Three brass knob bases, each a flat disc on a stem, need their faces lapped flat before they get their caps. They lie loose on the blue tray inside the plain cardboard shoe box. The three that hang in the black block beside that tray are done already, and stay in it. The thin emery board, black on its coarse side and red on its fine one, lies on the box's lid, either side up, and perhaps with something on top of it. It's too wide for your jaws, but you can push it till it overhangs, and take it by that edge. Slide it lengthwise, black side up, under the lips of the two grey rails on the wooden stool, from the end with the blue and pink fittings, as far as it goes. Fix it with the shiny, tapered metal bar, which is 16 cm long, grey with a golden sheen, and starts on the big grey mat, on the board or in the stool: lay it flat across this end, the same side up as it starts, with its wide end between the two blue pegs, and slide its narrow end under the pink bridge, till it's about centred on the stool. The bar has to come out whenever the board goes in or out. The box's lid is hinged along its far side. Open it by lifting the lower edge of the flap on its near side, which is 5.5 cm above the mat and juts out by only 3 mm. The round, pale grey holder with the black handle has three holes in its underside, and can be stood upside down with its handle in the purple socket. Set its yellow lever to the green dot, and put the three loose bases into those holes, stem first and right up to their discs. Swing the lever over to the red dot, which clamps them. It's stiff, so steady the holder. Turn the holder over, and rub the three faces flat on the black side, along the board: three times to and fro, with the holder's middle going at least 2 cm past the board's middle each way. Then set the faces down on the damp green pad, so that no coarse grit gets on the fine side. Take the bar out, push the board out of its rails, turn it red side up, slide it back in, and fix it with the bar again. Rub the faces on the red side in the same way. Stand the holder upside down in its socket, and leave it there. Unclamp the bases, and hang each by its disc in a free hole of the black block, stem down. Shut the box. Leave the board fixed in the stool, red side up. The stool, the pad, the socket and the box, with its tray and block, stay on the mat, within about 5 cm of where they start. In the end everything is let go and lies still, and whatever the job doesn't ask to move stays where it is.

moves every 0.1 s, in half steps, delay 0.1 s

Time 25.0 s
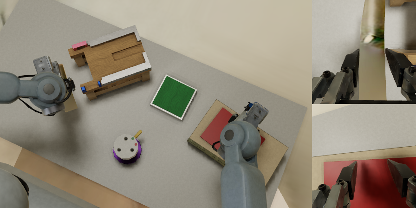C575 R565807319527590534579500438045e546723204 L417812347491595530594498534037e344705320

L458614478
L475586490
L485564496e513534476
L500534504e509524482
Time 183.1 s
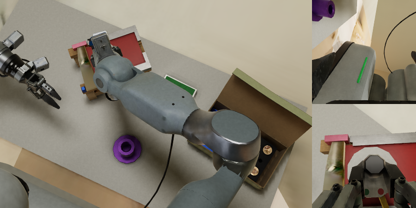C575 R452793373479580556593500535024e537698282 L430781324577520440527404502100e350681337

R501510497e497490508
R508508498501500497490
R515508499
R531508505
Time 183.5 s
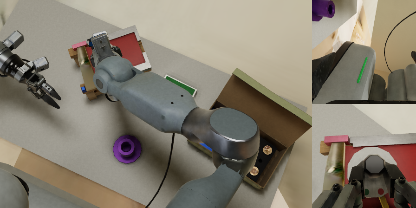C575 R452794374479580557594500535024e537697283 L430781324577520440527404502100e350681337

R547508510
R563510516
R566508517
R563508514
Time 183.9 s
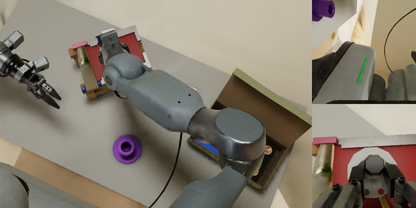C575 R458794376478579557593500536024e539695282 L430781324577520440527404502100e350681337

R560510513
R544510507
R535508503
R515508495
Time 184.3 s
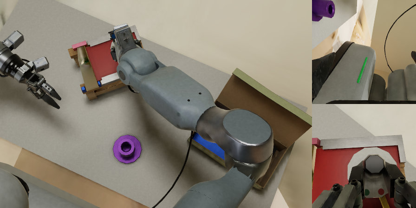C575 R466794379478579557594500535024e542693281 L430781324577520440527404502100e350681337

R503508492497500499490e498492505
R480508486e493496508
R463510478
R443510470
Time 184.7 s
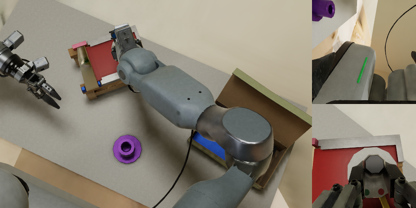C575 R465794379480580557594499535024e541692282 L430781324577520440527404502100e350681337

R439508467
R441508466
R445510469
R462510476
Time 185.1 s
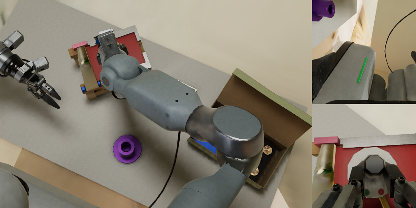C575 R455794375479579557594499535024e538694283 L430781324577520440527404502100e350681337

R472510480
R497508488
R507508492497500499490
R527508500
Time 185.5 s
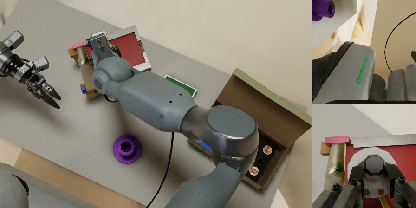C575 R451794374479579557594500535024e536695284 L430781324577520440527404502100e350681337

R546508507
R565510515
R571510518
R568510516
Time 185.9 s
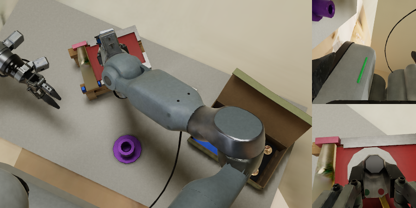C575 R458794376478579557593501536024e539694283 L430781324577520440527404502100e350681337

R564510513
R549510509
R538510504
R515510495
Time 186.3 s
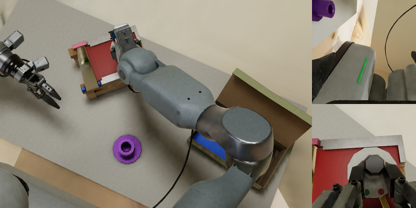C575 R466794380478579557594500535024e542691281 L430781324577520440527404502100e350681337

R502510490
R482510482
R462508476
R442510468
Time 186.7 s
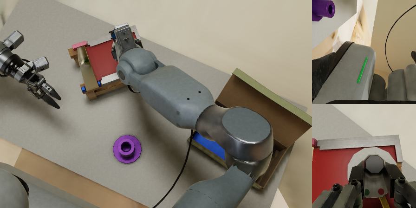C575 R465794379480580557594499534024e541692282 L430781324577520440527404502100e350681337

R435510467
R440510469
R447510468
R463510474
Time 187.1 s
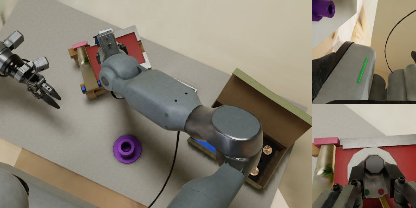C575 R455794375480579557594499534024e537695283 L430781324577520440527404502100e350681337

R472510480
R494508487
R507508492
R529510499
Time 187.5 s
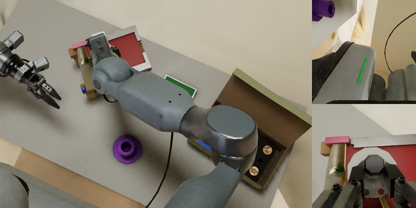C575 R451794374479579557594499535024e536696284 L430781324577520440527404502100e350681337

R546510508
R566510517
R573510518
R570510515
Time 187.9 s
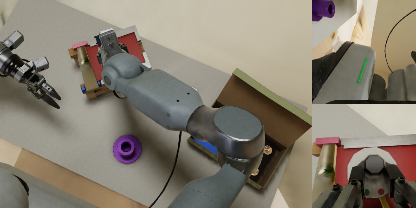C575 R457794376478579557593501536024e539694283 L430781324577520440527404502100e350681337

R564510513
R548510507
R538510504
R515510495
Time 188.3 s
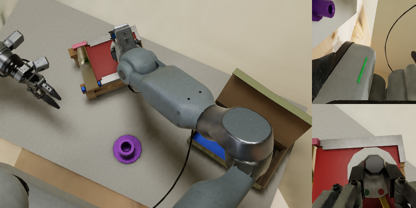C575 R466794379478579557594500535024e542691281 L430781324577520440527404502100e350681337

R505510491
R483510484
R464508477
R445510469
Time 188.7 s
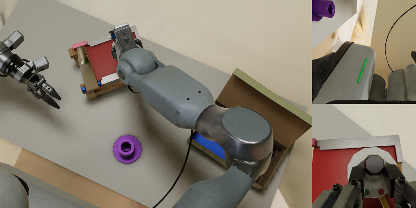C575 R466794379480579557594499534024e541692282 L430781324577520440527404502100e350681337

R437510466
R442510468
R447510470
R464510476
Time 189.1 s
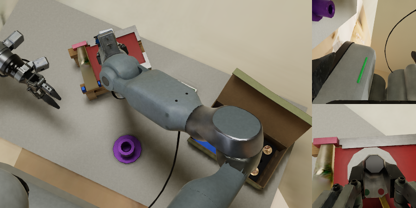C575 R455794376480579557594499535024e537694283 L430781324577520440527404502100e350681337

R472510478
R488508484
R494508487
R497510490
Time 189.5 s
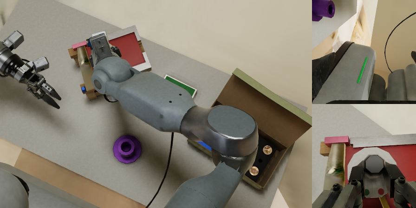C575 R451794374479579557594499535024e536696284 L430781324577520440527404502100e350681337

R500510491
R500508491
R500508491
R500510491
R500510491
R500508491
R500508491
R500510491
R500510491
R500508491
R500508491
R500510491
R500510491
R500508491
R500508491
R500510491
R500510491
R500508491
R500508491
R500510491
R500510491
R500508491
R503492492
R508476494
R514460488507496496490
R522450485517492494490
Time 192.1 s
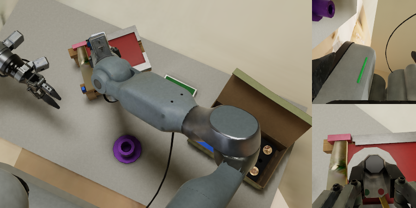C575 R452791372479580557593499535024e538694283 L430781324577520440527404502100e350681337

R520468455531482485490 Le514492511
R519486435541476480490 Le518490514
R515502412540474478490
R515504412542474477490e536520447
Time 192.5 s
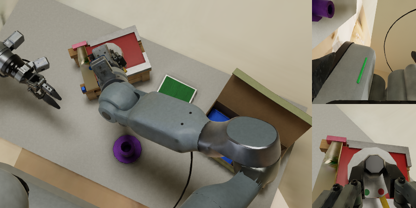C575 R457784366480565574587478544024e546692277 L430781324577520440527404503100e352680339

R517500416542474477490e532524447 L546496508
R520504414540476478490 L595492516
R519504417542476477490 L627484518
R522504418542476477490 L630484519
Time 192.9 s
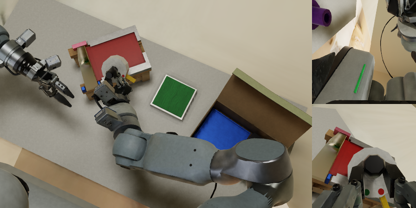C575 R460782351473540588572448546024e552695268 L442781326578521440528404503100e357681341

R526506421542476477490 L610486515
R532506424543478474490e511524459 L592488515
R530506425543478474490e510528457 L557496512e551494517
R533506426544478476490 L538496508e544490516
